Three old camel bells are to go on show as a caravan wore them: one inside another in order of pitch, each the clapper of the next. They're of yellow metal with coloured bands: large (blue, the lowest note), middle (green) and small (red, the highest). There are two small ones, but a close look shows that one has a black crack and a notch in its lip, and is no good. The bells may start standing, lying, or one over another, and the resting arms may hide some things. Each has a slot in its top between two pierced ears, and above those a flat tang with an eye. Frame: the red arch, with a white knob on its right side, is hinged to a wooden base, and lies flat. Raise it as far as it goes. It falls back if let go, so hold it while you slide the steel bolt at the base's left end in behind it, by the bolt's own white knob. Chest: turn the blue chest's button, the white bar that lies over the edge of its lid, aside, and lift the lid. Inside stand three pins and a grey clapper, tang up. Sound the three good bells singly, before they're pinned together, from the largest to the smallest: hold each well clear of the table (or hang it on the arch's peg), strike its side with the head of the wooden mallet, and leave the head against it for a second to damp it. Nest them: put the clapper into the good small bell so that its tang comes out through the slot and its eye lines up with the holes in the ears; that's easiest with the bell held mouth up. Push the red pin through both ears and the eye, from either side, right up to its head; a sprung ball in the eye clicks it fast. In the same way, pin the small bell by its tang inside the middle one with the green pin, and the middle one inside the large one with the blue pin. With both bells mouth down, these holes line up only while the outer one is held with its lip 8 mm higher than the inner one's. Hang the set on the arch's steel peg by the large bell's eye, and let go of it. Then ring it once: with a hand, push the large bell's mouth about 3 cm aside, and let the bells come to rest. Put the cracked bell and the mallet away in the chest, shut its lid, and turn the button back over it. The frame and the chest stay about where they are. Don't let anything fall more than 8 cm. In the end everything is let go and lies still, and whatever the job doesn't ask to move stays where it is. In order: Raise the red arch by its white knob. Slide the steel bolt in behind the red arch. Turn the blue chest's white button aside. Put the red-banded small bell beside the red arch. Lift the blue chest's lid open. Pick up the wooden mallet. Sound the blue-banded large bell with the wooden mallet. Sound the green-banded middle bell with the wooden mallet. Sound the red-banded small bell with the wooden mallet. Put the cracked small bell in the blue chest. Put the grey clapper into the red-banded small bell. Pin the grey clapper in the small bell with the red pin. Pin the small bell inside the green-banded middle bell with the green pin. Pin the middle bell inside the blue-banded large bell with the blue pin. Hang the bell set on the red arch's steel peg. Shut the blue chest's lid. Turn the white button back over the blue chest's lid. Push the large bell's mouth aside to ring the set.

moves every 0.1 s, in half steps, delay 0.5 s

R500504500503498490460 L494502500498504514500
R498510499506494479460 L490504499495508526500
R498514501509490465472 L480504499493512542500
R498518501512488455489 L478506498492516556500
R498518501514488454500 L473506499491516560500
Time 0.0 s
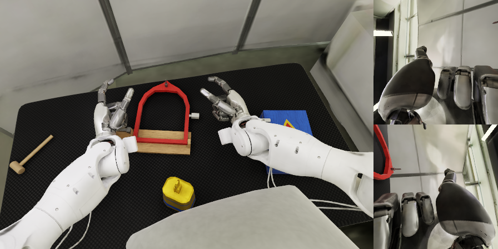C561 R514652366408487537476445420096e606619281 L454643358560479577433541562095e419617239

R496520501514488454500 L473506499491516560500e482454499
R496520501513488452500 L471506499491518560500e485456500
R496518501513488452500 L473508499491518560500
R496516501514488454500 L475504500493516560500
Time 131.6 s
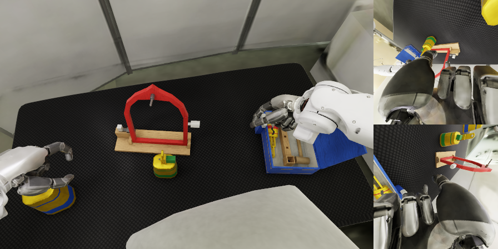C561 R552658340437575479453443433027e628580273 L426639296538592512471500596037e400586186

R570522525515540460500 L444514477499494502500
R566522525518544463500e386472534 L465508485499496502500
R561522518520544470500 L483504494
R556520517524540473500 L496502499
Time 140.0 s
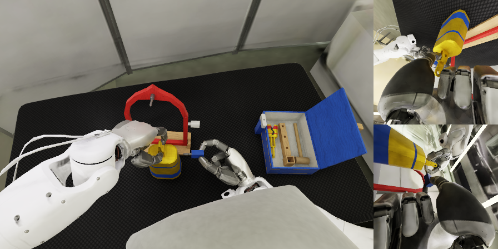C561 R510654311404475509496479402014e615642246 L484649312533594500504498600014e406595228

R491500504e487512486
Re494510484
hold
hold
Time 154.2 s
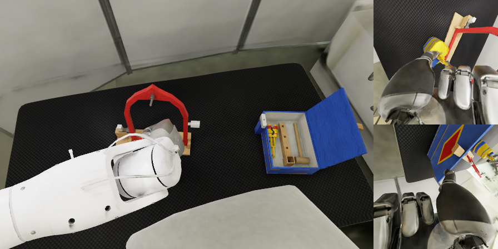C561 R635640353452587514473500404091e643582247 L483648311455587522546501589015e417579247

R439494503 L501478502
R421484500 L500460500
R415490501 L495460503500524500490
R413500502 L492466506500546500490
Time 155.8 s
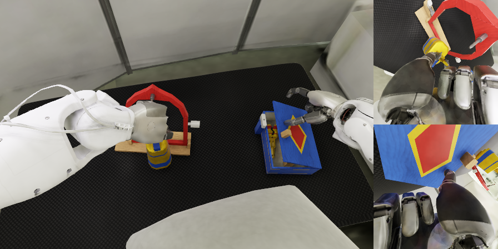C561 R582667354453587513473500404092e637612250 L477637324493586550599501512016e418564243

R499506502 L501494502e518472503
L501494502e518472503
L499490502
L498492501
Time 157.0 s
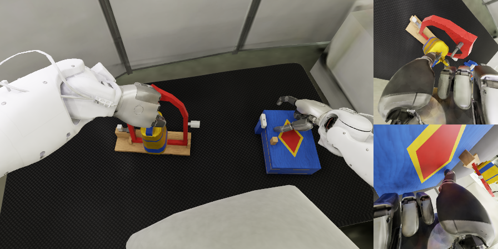C561 R580676354452587514473500404092e634619251 L476634331503585553600501493016e425559248

L502502507
L505504512500504500490
L506504516e538480522
L506504518e544474522
L504502518
L502504517
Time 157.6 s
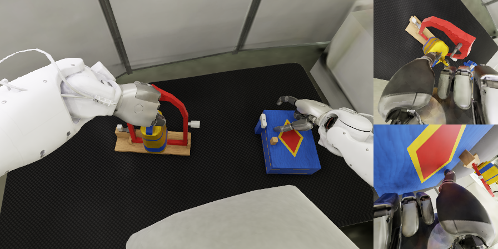C561 R580676354452587514473500404092e634619251 L476634332503585553600501494016e427558249

L502504515
L502504515e529492516
L500504515e531492516
L502504509
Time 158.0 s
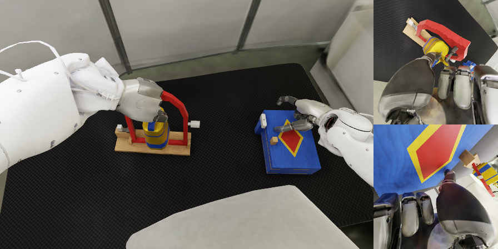C561 R580676354452587514473500404092e634619251 L477634335504585553600501492016e432556252

L501504502
hold
hold
hold
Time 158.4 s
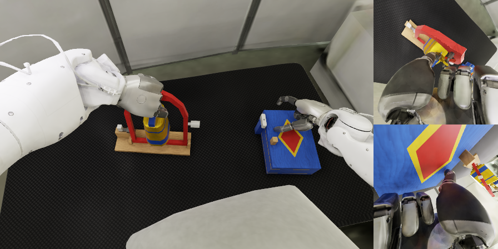C561 R580676354452587514473500404092e634619251 L477635339504585553600501492016e435556255

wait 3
R500484500 L500502500498500499540
R500466500 L500502500498500499540
R490448508499494489500 L500500500500502500540
R476436514499488479500 L498500501500500500540
R464444519500480469500 L496484491500500500537
R456458519498474460500 L497468481499500502518e501464480
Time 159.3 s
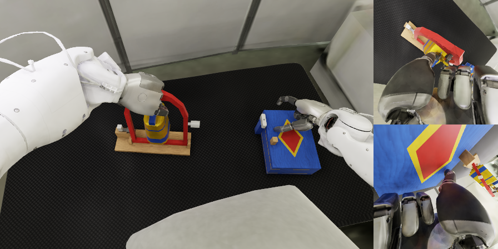C561 R580675354452587514473500404092e634618251 L477635340504585553600500492022e437556256

R453468515499474458500 L500452467497490495505e493452465
R456476511499474458500 L506444454493482486500
R457490505499472458500 L503472455488466476500
R460500502500472459500 L506502460483454469500
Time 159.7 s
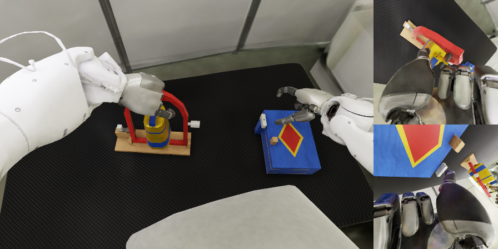C561 R576664356465593509482503402092e632616256 L477634338505585553600500491088e436554254

R464512503500474459500 L501512455484452467500
R466518504502474461500e467476545 L498516446484454467500
R474516504501482473500e481472534 L490522442484454465500
R486508507502490484500 L484528442486452465500
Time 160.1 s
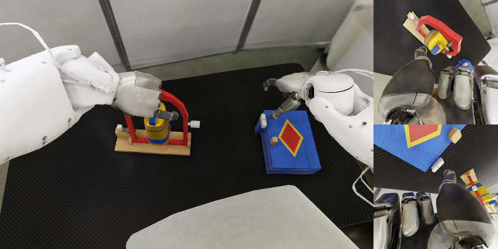C561 R567659358496600504504504400092e625616267 L479626330506587549599490506092e432547246

R493506502500496492500 L480538443486452465500e453520450
L479542447484452465500e456528455
Re505480505 L475554454484452465500
Re507478506 L470564463486452465500
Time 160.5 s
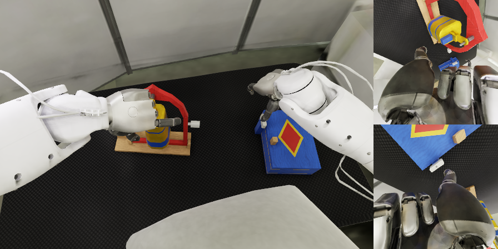C561 R561663358520598505521501402092e619614275 L479629320512590541588471538092e423548238

R501496502 L471578476487452463500
R500500500 L470588488487454463500
L468600504484456465500
L466610520486456465500
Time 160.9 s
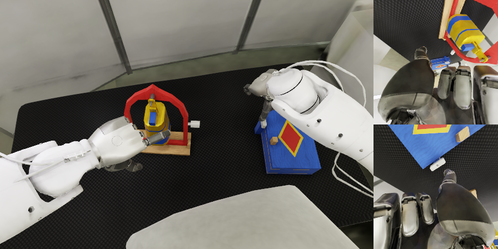C561 R559664358525597506524499403092e617612277 L474639307522590537553457573092e412555228

L472610530488460468500
Re505482503 L476606535489466472500e507604527
Re505482503 L487574526492478481500e502584507
L488548513495486488500
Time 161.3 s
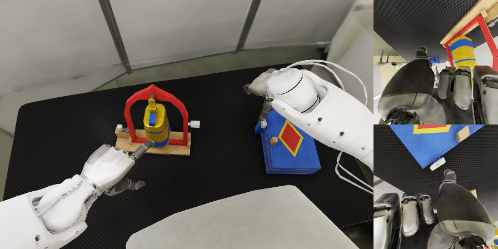C561 R559664359526596506524500403092e617610278 L468658305533586538512456589092e407570228

L494522509500494494500
L500504500
hold
hold
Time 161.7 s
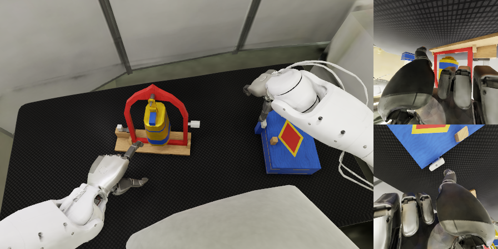C561 R559664359526596506524500403092e618608278 L463678311540582541481464591092e408587235

hold
hold
hold
hold
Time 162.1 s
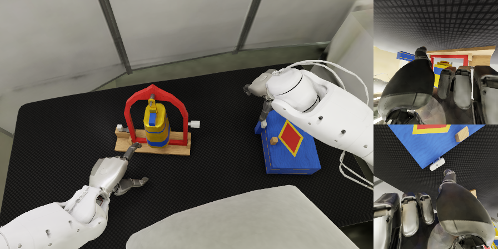C561 R559664359526596506524500403092e618608279 L462680312541581541478465591092e409591235

hold
hold
hold
hold
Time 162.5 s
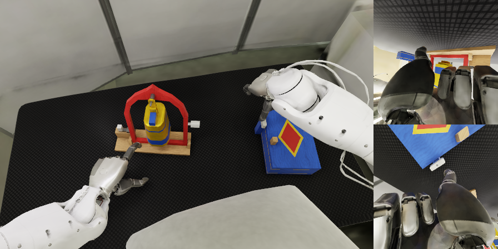C561 R559664359526596506524500403092e618608279 L462680312541581542478465591092e409591235

hold
hold
hold
hold
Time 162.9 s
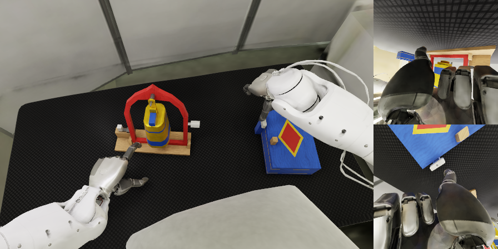C561 R559664359526596506524500403092e618608279 L462680312541581542478465591092e409591235

hold
hold
hold
hold
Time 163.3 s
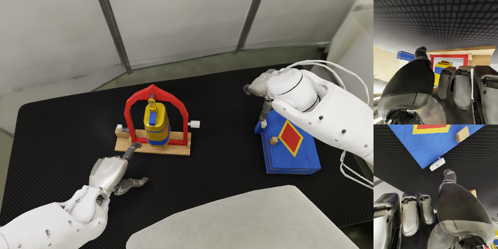C561 R559664359526596506524500403092e618608279 L462680312541581542478465591092e409591235

hold
R498522499
R496546499502498501500
R499540498
R502526501 Le492516481
R504512501 Le490518477
R507504498
R514500495
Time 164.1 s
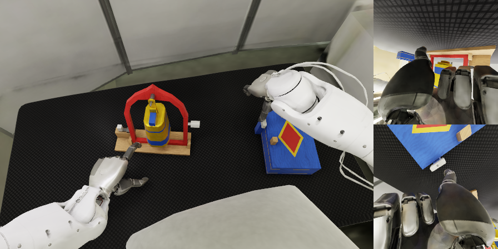C561 R559668359525596507525501403092e618609279 L462680312541581542478465591092e408592235

R520500493
R520502493
R516502494e514486495 Le491518479
R515500498e511484497 L500502516e497520487
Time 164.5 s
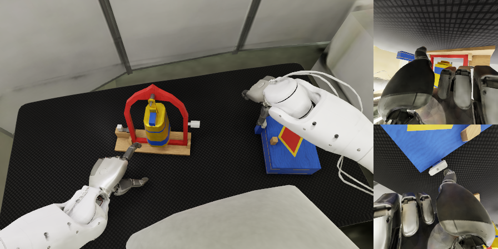C561 R560672359525596507525501403092e618610278 L462680312541581542478465591092e408593233

R516496502 L496504530
R516500502 L498498553
R515502506 L499500568498500501500
R514500508 L514500551
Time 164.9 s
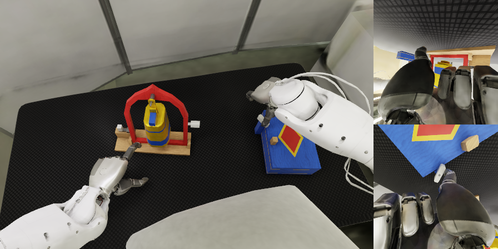C561 R564672357525596507525501403092e620608276 L463680313541581542478464591092e408594233

R512500509 L524500525
R506500508 L527502507
L531500500
R498494491 L531498500
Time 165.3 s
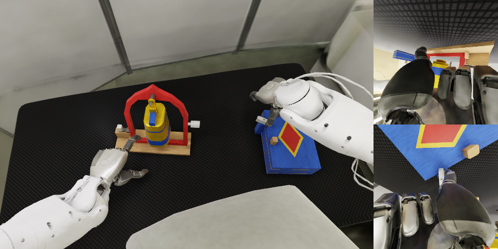C561 R567672358525596507525501403092e622607276 L461681323541582541478465591092e409596235

R498490483 L529498499e502516499
R502468486 L521500499e500516494
R503446490 L511502499
R501464498 L504498501
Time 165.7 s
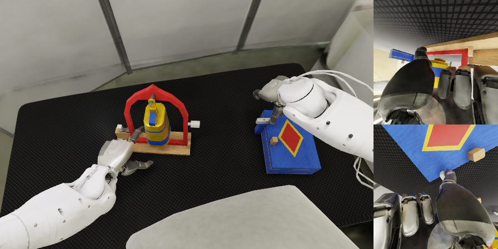C561 R569672360525596507524501403092e622606276 L466681326541582541478465591092e412598239

R500492500
hold
hold
hold
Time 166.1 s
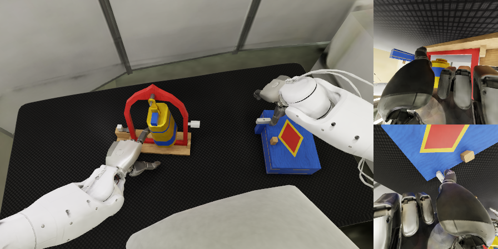C561 R569665357526596507525501403092e624605274 L471681326541582541478465591092e413599240

hold
hold
hold
hold
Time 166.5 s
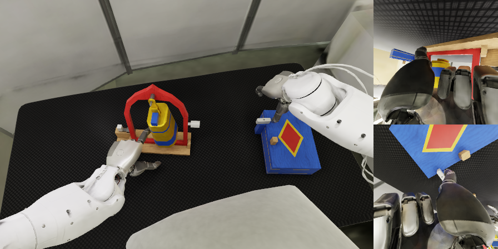C561 R569664357525596508525501403092e625604274 L472680326541582541478465591092e413599240

R507464496 L504500499
R513430491 L509500498
R516428494 L506500500
R514440493
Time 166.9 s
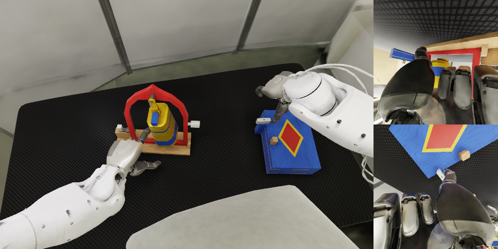C561 R569664357525596507525501403092e625603274 L472680326541582541478465591092e413599240

R507466498 L464482431
R502490501 L426462363
Re502486501 L427466384
Re502484501 L450474421
R501496502 L472484457
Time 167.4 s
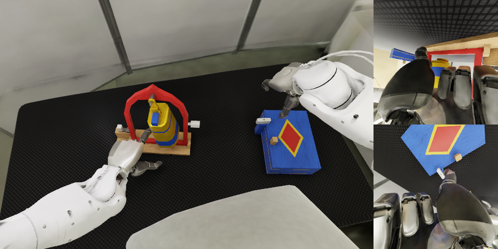C561 R571652355526596507525501403092e627600272 L472680326541582541478466591092e412599238

L486494484
L496496493
L499500498e499506489
hold
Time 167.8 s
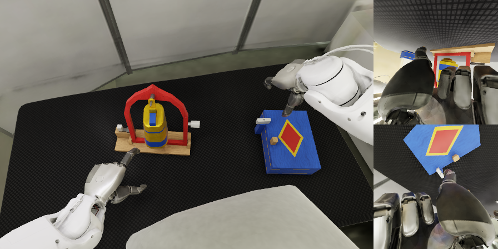C561 R572649355525596507525500403092e628597272 L460674302541582541478465591092e402592220

hold
hold
hold
hold
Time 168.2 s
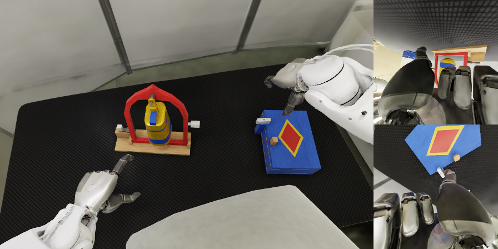C561 R572649355525596507525501403092e628597272 L459673299541582541478465591092e401591214

hold
hold
hold
hold
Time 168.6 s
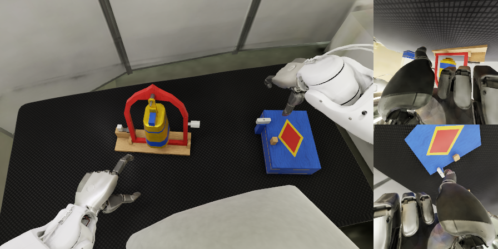C561 R572649355525596507525501403092e628597272 L459673299541582541478466591092e401592214

hold
hold
hold
hold
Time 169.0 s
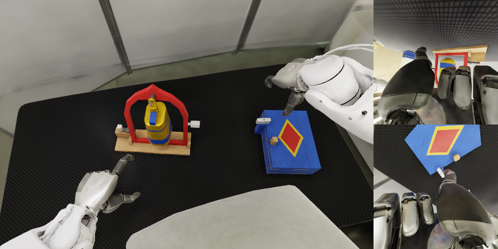C561 R572649355525596507525501403092e628597272 L459673299541582541478466591092e401592214

hold
hold
hold
hold
